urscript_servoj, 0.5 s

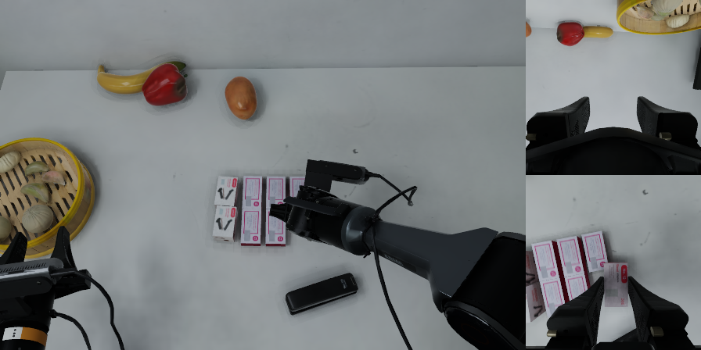R joints 50 111 -64 -28 43 79, 293 -55 40, 33 -7 -94, -17 -99 1, 36. L joints -16 6 -6 57 29 -61, 191 334 214, 96 16 -24, -16 99 0, 52. Camera 3 2 830, 43 4 -90, 3 -100 -3
servoj([0.8669, 1.9413, -1.1253, -0.4913, 0.7506, 1.3815]) # right
rq_move(163) # right
servoj([-0.2815, 0.1036, -0.0985, 0.9864, 0.5021, -1.0659]) # left
rq_move(122) # left

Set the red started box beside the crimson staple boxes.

servoj([0.9164, 1.9530, -1.1061, -0.5026, 0.6707, 1.2880]) # right
rq_move(170) # right
rq_move(121) # left
